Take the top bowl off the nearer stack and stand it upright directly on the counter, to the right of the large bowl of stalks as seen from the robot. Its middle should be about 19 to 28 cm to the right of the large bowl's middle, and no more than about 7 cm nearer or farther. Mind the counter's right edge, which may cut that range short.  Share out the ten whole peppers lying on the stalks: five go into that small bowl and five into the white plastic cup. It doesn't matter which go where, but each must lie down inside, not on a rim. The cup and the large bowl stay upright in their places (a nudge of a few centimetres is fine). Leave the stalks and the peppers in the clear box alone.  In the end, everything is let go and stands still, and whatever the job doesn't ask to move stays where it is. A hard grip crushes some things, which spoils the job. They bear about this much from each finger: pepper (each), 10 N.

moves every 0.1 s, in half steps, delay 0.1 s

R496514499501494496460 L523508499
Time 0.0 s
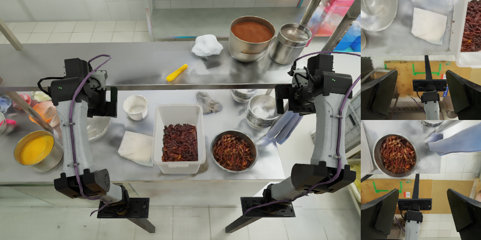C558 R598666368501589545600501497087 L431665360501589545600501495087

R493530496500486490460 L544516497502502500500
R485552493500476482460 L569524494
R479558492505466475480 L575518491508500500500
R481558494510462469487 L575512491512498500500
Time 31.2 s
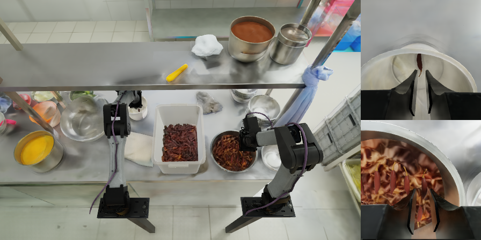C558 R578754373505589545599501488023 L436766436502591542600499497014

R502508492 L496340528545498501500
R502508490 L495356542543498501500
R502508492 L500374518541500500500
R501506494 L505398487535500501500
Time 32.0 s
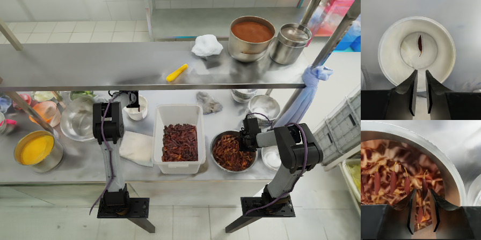C558 R578755373504589546599501488023 L436746428501580559600500497014

R501502494496500499485 L520430443529508500500
R501502494496500499491 L524430444529510500500
R501502494 L528432443529510500500
R502472492 L530430443529512500500
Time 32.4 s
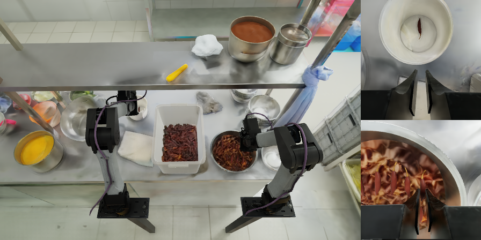C558 R578755373504589546599501488008 L436742414501577563600501497014

R502442490 L532428445527512499500
R502412490 L538428447525514499500
R502416500 L536438467523514499500
R508410502506492499500 L539440461521512498509
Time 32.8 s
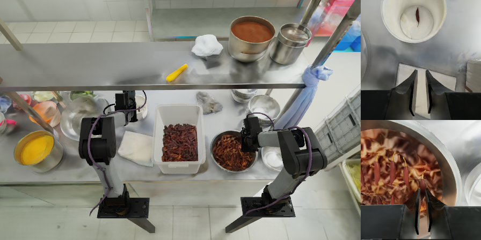C558 R578748370505590543599500488008 L439736403502573568600501496014

R517412489506484499500 L543440452519512498509
R524402481507476497500 L546438434516512499506
R533424478509468496500 L548428434516512499500
R538454473507462495500 L546430434513508499500
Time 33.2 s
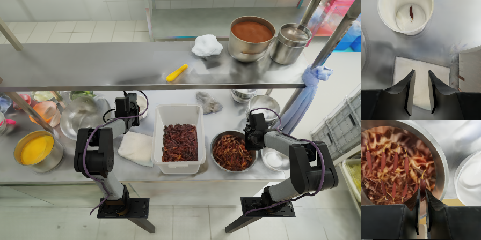C558 R581737367503589545600499495008 L443729395505569572600501491023

R541482468508456493500 L545438430506506499500
R540498457506452493500 L547450422
R540498463509448494500 L549460420498502500500
R542492474513448495500 L552466419
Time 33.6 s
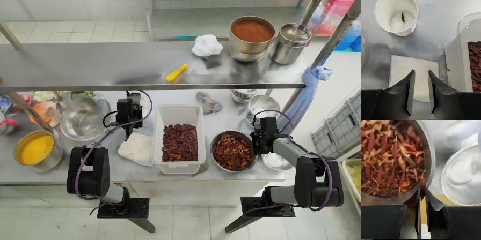C558 R588738360498589545599496511008 L451718387510565575599501486023

R550494484515446495500 L557472424494500501500
R554496487515444495500 L558476426494500501500
R563498493515444495500 L561482435494498501500
R566498497516442493500 L563482442496498501500
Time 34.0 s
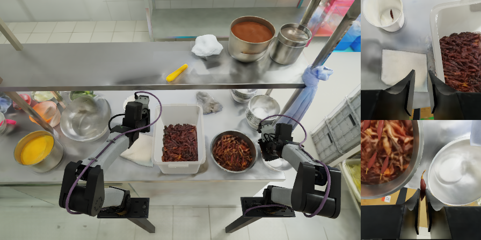C558 R598740355492588546596494528008 L463713378513567573598501482023

R559500500515446495500 L569480455496496501500
R549500502513448495500 L572474468500496502500
R545492511515452495500 L572468480502494500500
R541484521517458495500 L573482484500494500500
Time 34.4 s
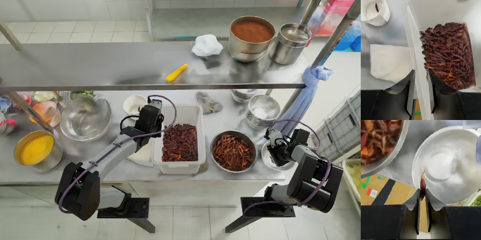C558 R607743351485588544589493545008 L477711372515568571598501478023

R538482522517464495500 L573494484496494501500
R532482521517470497500 L572494486498494502500
R527482518515474497500 L576492489498496502500
R523482517513478499500 L576490489
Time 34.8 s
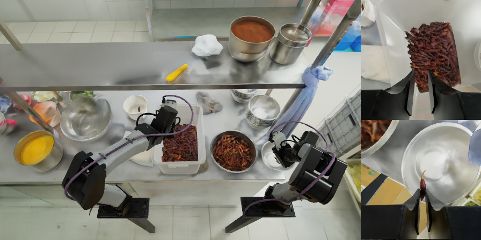C558 R612744351481587545583490555008 L491711370515571569597501477023

R521480519513480499500 L575490491498496502500
R521482517513484499500 L576492489
R521482515513484499500 L576492489498498502500
R521484515513486499500 L574494487
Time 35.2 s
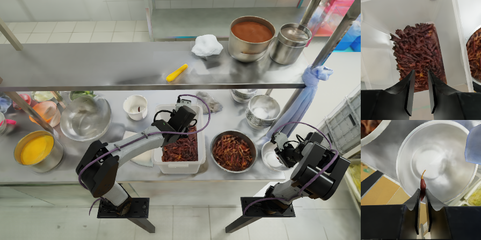C558 R615744351479587544580489559008 L505711369517572567597501475023

R515482515510488500500 L574494487497498504500
R511480517510490500500 L575494485497498504500
R507480518510492500500 L575494485497500504500
R505480515510494500500 L573500484495500505500
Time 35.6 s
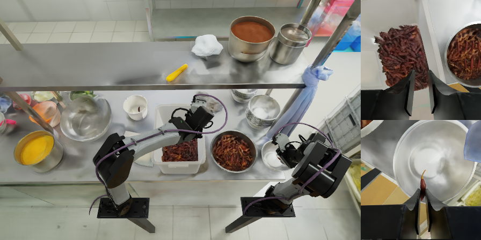C558 R616745350478587544578488562008 L520711369518574565596500473023

R505480515510496502500 L572502486495500505500
R505480515510496502500 L570506486495500505500
R505482513508496502500 L564522487494500507500
R502488509506496499500 L561534490492500509500
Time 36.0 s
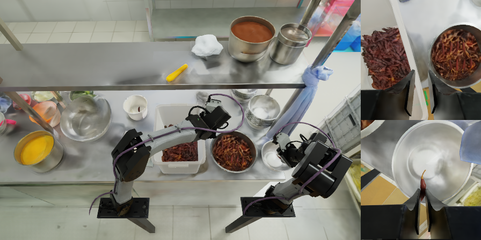C558 R616743352477586546577487563008 L534712368520575563596499471023

R499492504 L558542494492500509500
R500496500 L550556496490500508500
R502496500 L544564497488500508500
R502496500 L540566496488502508500
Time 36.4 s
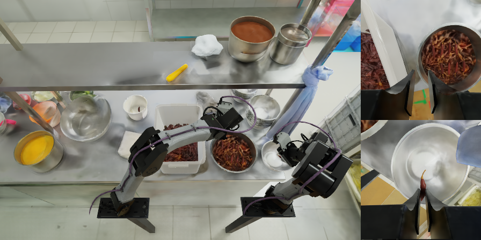C558 R616743352476585547576487564008 L544720370517578560596501471023

R502496500 L539572498487504505500
L535576497485504505500
L531572496485504503500
L522552494487504503500
